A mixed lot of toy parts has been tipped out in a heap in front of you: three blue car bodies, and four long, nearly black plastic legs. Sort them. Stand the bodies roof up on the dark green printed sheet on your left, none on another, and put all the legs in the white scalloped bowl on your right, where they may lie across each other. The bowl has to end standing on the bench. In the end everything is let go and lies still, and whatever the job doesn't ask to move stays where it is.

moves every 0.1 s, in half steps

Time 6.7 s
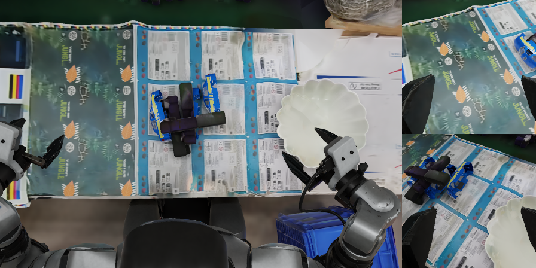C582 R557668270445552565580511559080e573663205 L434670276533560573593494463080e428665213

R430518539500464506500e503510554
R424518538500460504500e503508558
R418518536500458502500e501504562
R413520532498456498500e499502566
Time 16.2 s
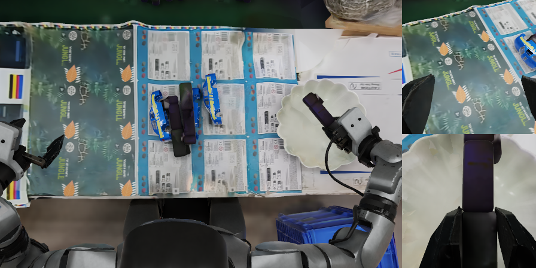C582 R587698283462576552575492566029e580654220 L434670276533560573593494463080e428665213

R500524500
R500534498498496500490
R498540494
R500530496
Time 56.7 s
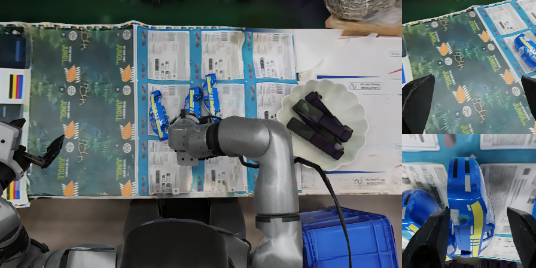C582 R507712287510594533401510503053e533634267 L434670276533560573593494463080e428665213

R503514514
R502510510
R502506506500498500460
R502502506500498498460
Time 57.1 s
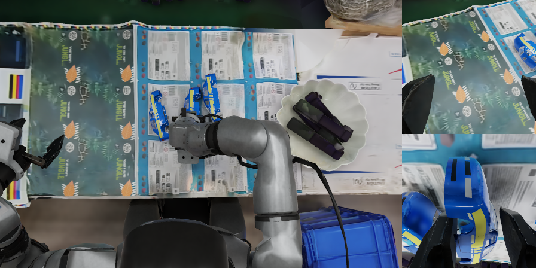C582 R507714288510594533400510503037e532635266 L434670276533560573593494463080e428665213

R502500504500500498462
R502500504500500500464
R502500502500500500464
R502500502500500500464
R502468502
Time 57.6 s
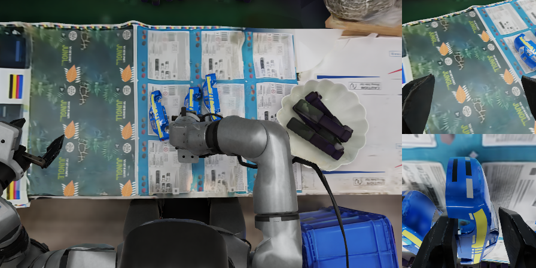C582 R507713289510594533401510502037e533634266 L434670276533560573593494463080e428665213

R502434502
R496410498
R492410490
R493446488
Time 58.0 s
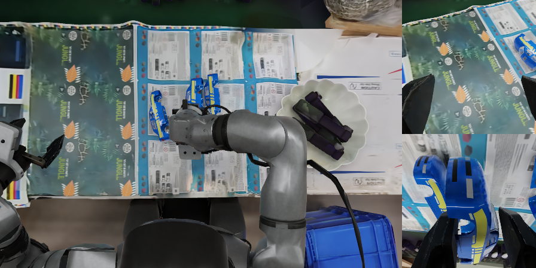C582 R508699290511593534401511503037e536624266 L434670276533560573593494463080e428665213

R493478488
R494496492
R496496498
R496496500
R496496500
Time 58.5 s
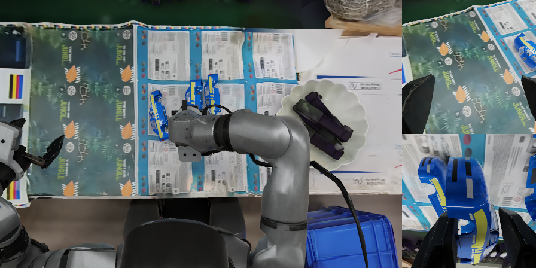C582 R507698289511594533401511502037e536622266 L434670276533560573593494463080e428665213

R496496500
R498496502
hold
hold
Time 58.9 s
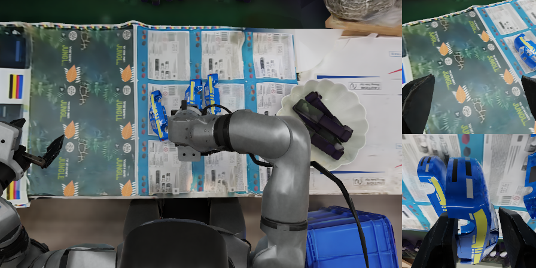C582 R507698289510594533401510502037e537622266 L434670276533560573593494463080e428665213

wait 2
R490500500500496504490e500502500
R466496502501488516490e506504502
R434488501500476532490e516510501
R406476501500462546490e524516501
R388460499503452558490e530520501
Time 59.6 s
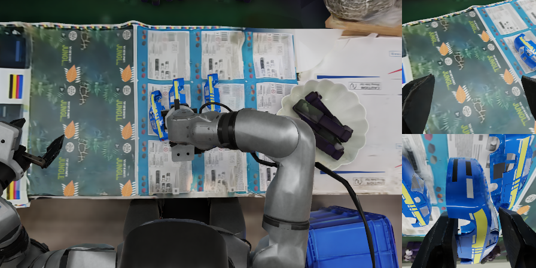C582 R496695288486594532401489488037e540624266 L434670276533560573593494463080e428665213

R384440498505446564490e536520498
R396422497509442566490e540522496
R414410494513442563490e542522494
R442408495515444555490e544522492
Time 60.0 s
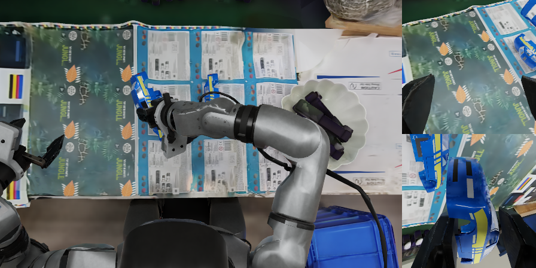C582 R480683288443579524421455458037e547628265 L434670276533560573593494463080e428665213

R466412494516450547490e540522490
R492424496516458537490e537518488
R508438498513464527490e533516488
R516452499511472519490e527514489
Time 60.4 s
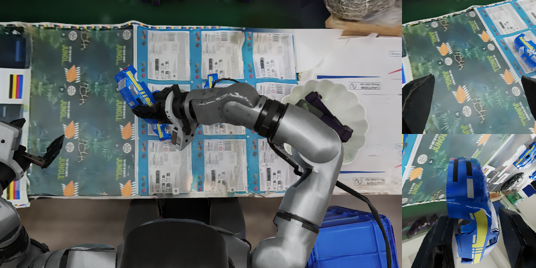C582 R479672288423563513444445438037e554631263 L434670276533560573593494463080e428665213

R518464499509480514490e522510491
R512476499506488508490e514506493
R504484498502492506490e506502498
R498490498
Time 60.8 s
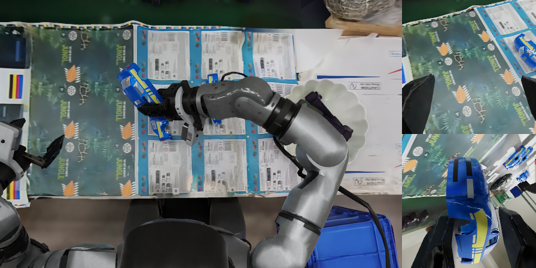C582 R481669289421560509451445433037e556632262 L434670276533560573593494463080e428665213

R496494498
R496494498
R496494498
R496494498
R496496498
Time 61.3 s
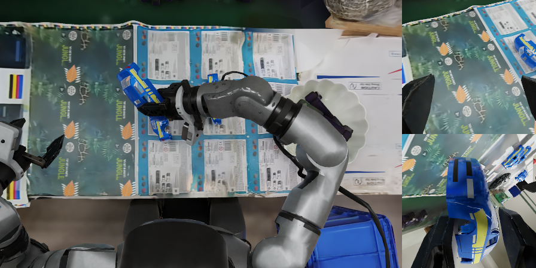C582 R481669289420559509451444432037e556632262 L434670276533560573593494463080e428665213

R498496498
hold
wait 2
L498498502500500502500e500500500
L496496506502502510500e498496502
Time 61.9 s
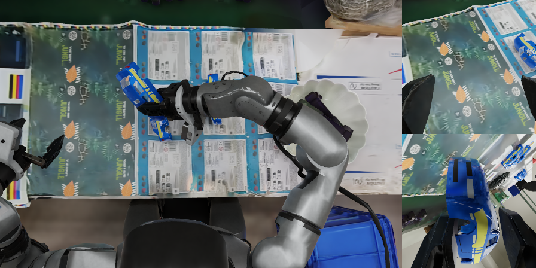C582 R481668289420559509452444432037e556632262 L434670276533560573593494463080e428664213

L491492514505506522500e494492504
L489486523510512536500e490486504
L487480531514514547500e488482507
L490472539517518555500e486478509
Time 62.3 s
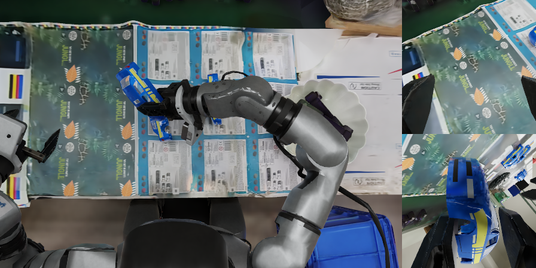C582 R481668289420559509452444432037e556632262 L432667280525562574589516457080e427662214

L494466542519522563500e485474511
L502458548523528569500e485472513
L513452551527532571500e485470513
L527446553532538575500e485468513
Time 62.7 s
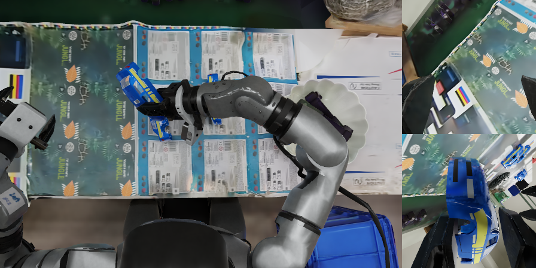C582 R481668289420559509452444433037e556632262 L432660288513560579565555448080e424656216

L542446550532544575500e487464513
L558450545534550572500e487464513
L572456539531554571500e489462513
L585466528531556567500e491462512
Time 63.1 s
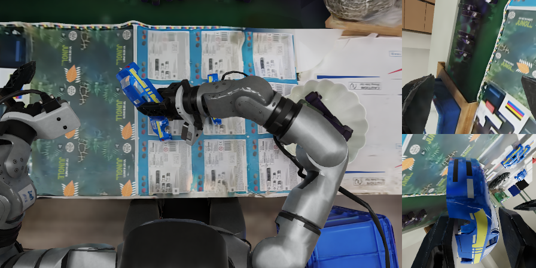C582 R481668289420559509452444433037e556632262 L442653296514551585517583448080e421649218

L593478516527558563500e493462512
L596490503523562557500e495464512
L596502493518562551500e497464512
L591512484516560545500e496466510
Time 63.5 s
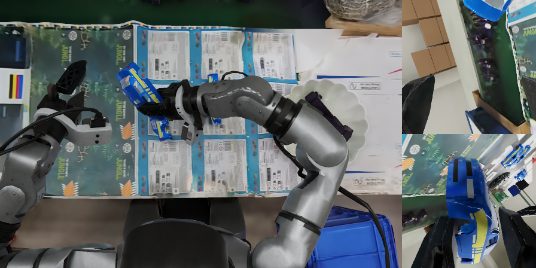C582 R481668289420559509452444433037e556632262 L459653296530548583469587461080e420643220

L581522476512556537500e498470508
L571526471508552532500e500474508
L557526469503544526500e500478506
L545522470503536522500e500482506
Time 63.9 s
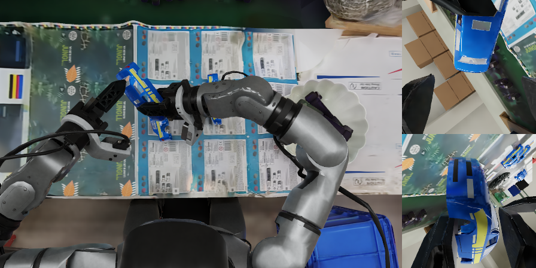C582 R481668289420559509452444433037e556632262 L471658291544553573443579477080e420638221

L531518476501528514500e500486504
L519510485502518508500e500492502
L508504496502508504500e500496502
hold
